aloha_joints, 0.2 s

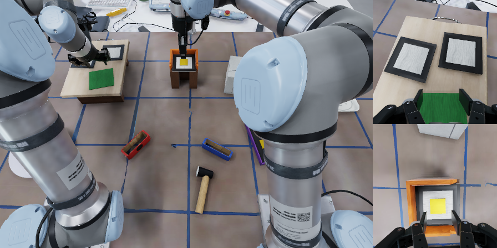R joints 112 -52 61 -100 -90 -249, 658 29 172, 0 0 -100, -100 -2 0, 44. L joints -77 -116 -83 -224 -91 178, 609 383 155, 45 12 -88, 25 -97 0, 62. Camera 4 -2 725, 49 2 -87, 2 -100 -1
[-1.347, -2.024, -1.445, -3.905, -1.590, 3.115, 0.76, 1.948, -0.901, 1.064, -1.749, -1.576, -4.347, 0.54]

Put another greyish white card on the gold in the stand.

[-1.347, -2.024, -1.445, -3.905, -1.590, 3.115, 0.76, 1.935, -0.923, 1.100, -1.763, -1.577, -4.325, 0.54]
